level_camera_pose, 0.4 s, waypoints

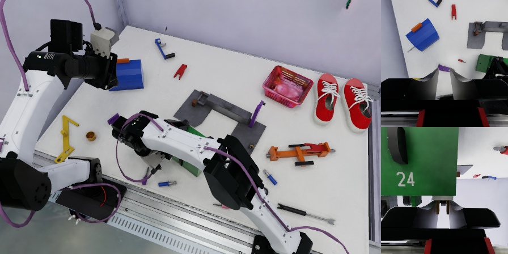R -19 690 428, 44 71 55, -78 0 62, 21. L -233 581 529, 35 68 64, 88 0 -48, 30. Camera 800, 1 85 53, 100 -1 0
R495672357544571555422500562021 L442645382535568564588500452030

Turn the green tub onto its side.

R497663356538577551424495564000
